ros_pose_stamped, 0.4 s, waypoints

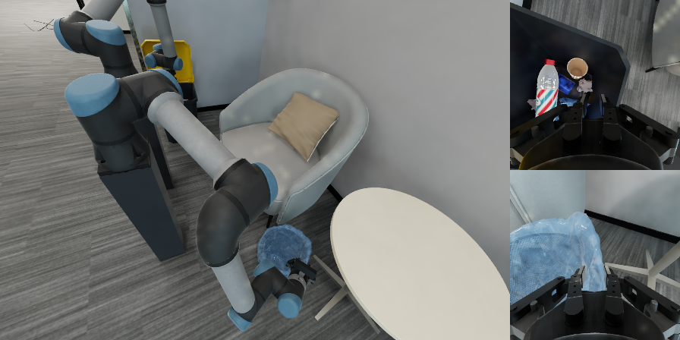R 582 -670 292, 68 44 -59, 56 -83 3, 32. L 255 741 467, 23 -13 -96, 20 -96 18, 23. Camera 161 -823 1242, 33 59 -74, 92 -38 11
right_pose: {position: {x: 0.5825, y: -0.6701, z: 0.2923}, orientation: {x: -0.851, y: -0.269, z: -0.435, w: 0.120}}
right_gripper: {position: 0.0316}
left_pose: {position: {x: 0.2545, y: 0.7413, z: 0.4672}, orientation: {x: 0.985, y: 0.113, z: 0.107, w: 0.080}}
left_gripper: {position: 0.0232}

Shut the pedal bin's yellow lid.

right_pose: {position: {x: 0.5821, y: -0.6711, z: 0.2847}, orientation: {x: -0.851, y: -0.268, z: -0.436, w: 0.119}}
right_gripper: {position: 0.0635}
left_pose: {position: {x: 0.2545, y: 0.7414, z: 0.4672}, orientation: {x: 0.985, y: 0.112, z: 0.107, w: 0.081}}
